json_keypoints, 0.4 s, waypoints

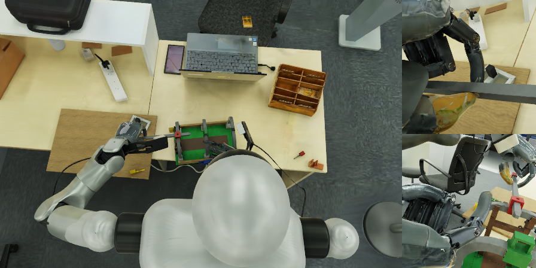R 315 28 230, 12 90 41, 56 28 -78, 55, tips 24 100 131, 18 160 138, 2 107 74, -19 110 78, -39 109 74. L 358 273 164, -2 -19 -98, -99 -14 5, 10, tips 56 -118 110, 55 -136 127, 28 -105 67, 7 -114 72, -12 -119 68. Camera -21 46 1323, 33 1 -94, 3 -100 0
{"right": {"points": [300.7, -80.4, 180.9, 293.9, 17.3, 259.8, 336.2, 38.5, 201.2], "thumb": [24.3, 99.6, 130.6], "index": [18.4, 160.4, 137.6], "middle": [2.0, 107.2, 74.1], "ring": [-19.5, 110.1, 77.6], "little": [-39.5, 108.7, 74.3]}, "left": {"points": [360.5, 295.5, 281.5, 343.3, 270.6, 164.4, 373.3, 275.0, 163.0], "thumb": [55.6, -118.0, 109.7], "index": [54.9, -135.7, 126.5], "middle": [28.3, -104.9, 67.4], "ring": [7.2, -114.0, 71.8], "little": [-12.5, -119.2, 67.9]}}

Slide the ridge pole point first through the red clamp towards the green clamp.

{"right": {"points": [300.9, -80.5, 180.7, 292.5, 16.4, 261.6, 337.7, 39.2, 199.1], "thumb": [24.3, 99.8, 130.5], "index": [18.4, 159.6, 137.6]}, "left": {"points": [362.2, 285.5, 281.8, 350.1, 261.3, 164.5, 369.9, 264.1, 163.6], "thumb": [55.6, -117.6, 110.1]}}
